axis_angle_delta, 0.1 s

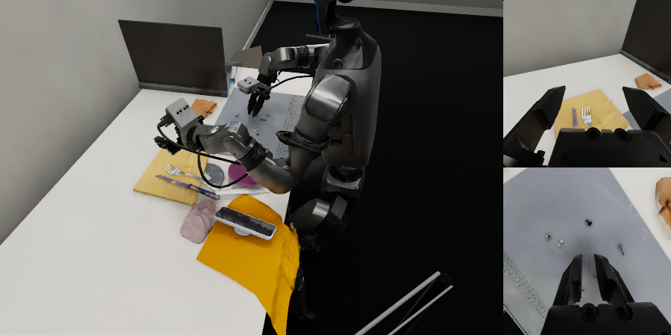R 275 -122 40, 19 44 -88, 90 -43 -1, 16. L 361 199 165, 91 -28 -31, -28 -96 6, 82. Camera -84 724 670, 28 -66 -69, -92 -39 0

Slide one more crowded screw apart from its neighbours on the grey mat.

right position: -0.9 1.4 0.0; rotation: 0.77 -0.53 0.34 0.6; gripper: 1.7
left position: 0.0 0.0 0.0
